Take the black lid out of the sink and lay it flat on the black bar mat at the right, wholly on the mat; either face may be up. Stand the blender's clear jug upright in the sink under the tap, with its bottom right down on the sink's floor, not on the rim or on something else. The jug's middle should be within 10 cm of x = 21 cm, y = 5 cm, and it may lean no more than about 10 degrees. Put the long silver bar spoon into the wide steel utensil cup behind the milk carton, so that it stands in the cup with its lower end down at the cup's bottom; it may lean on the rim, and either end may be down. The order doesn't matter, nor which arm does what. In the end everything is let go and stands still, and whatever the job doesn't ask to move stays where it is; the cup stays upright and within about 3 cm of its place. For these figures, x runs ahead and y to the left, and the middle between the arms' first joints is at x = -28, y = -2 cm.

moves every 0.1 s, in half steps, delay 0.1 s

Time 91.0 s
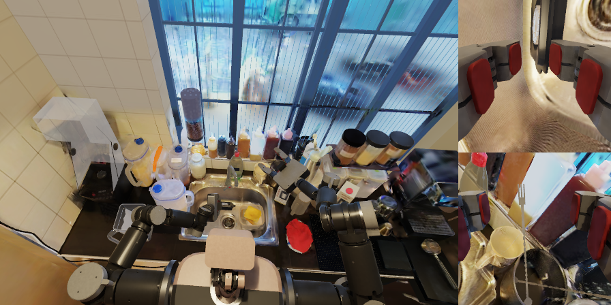C549 R556736446465540585573455552106e575652321 L485824421512584553495554416040e428703345

hold
R485510491497500512500e510502507
R442524469487500543500e533506520
R401518450477502580500e562512534
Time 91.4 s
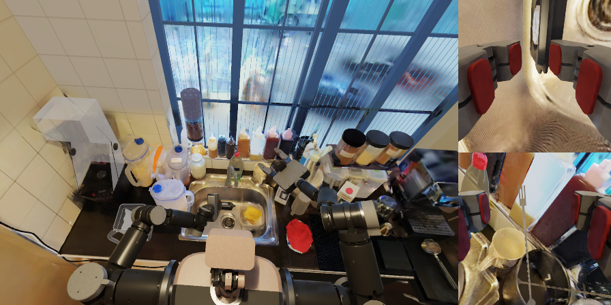C549 R553737445462538584576462552106e577653322 L485824421512584553495554416039e428703345

R393480448472506606500e587522543
R426422466475514622500e601530544
R484378495483522621500e606538536
R545366517492528607500e600540526
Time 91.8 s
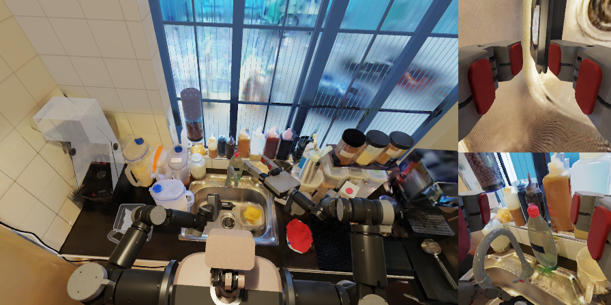C549 R534727436445513582580537548106e594657329 L485824421512584553495554416039e428703345

R580384523497526582500e581534515
R567430516499518550500e550520505
R531474508499508520500e520510503
R506498502
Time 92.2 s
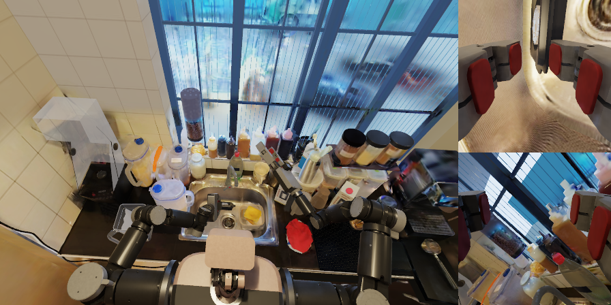C549 R546707440458489590557574536106e609663333 L485824421512584553495554416040e428703345

hold
hold
hold
hold
